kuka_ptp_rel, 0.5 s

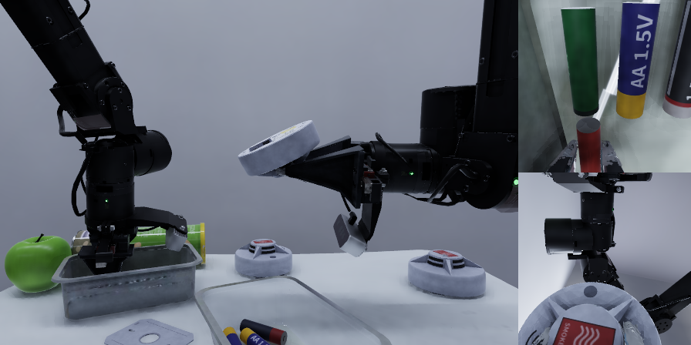R joints 13 125 43 88 -72 172, 345 -58 175, 9 100 3, -98 9 -20, 44. L joints -20 125 76 -32 -10 53, 397 190 17, 17 10 -98, -93 -30 -19, 13. Camera -46 -30 183, 100 3 -4, 3 -100 -2

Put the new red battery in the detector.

R: PTP_REL {A1 -0.04, A2 -0.08, A3 0.04, A4 -0.11, A5 -0.03, A6 -0.04}
R: GRIP(0.0)
L: PTP_REL {A1 -0.50, A2 -4.89, A3 1.64, A4 -6.68, A5 -0.08, A6 -0.56}
L: GRIP(0.0)
